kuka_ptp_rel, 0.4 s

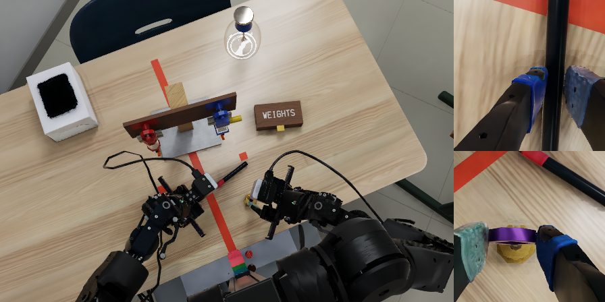R joints -24 43 -28 101 15 12 -12, 181 -91 72, 48 53 -70, 75 -66 1, 26. L joints -26 -26 66 75 -24 -24 43, 228 39 13, 9 -33 -94, -97 -26 0, 11. Camera 76 21 1105, 21 -9 -97, -39 -92 0

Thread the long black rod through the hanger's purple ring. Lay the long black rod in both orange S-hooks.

R: PTP_REL {A1 -3.16, A2 4.58, A3 3.41, A4 8.04, A5 3.43, A6 -0.20, A7 -4.21}
R: GRIP(10.3)
L: PTP_REL {A1 -0.16, A2 -3.26, A3 -1.54, A4 8.64, A5 -3.08, A6 0.64, A7 6.01}
L: GRIP(0.0)
